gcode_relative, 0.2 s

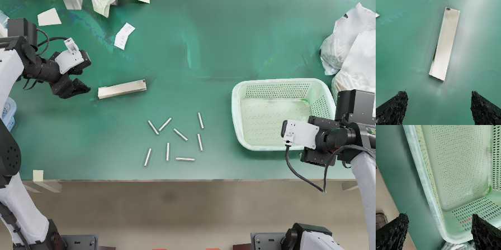R 251 -335 149, 34 3 -94, 92 -23 33, 66. L 450 270 108, 24 -53 -81, -90 -44 2, 66. Camera -4 6 853, 39 -5 -92, -1 -100 4

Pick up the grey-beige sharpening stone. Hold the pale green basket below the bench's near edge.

T1 G91 G1 X-1.1 Y1.6 Z-6.4 A-1.1 B0.3 C2.8 S65.3
T2 G91 G1 X8.1 Y-3.7 Z-7.8 A-0.2 B-0.5 C-2.7 S65.5
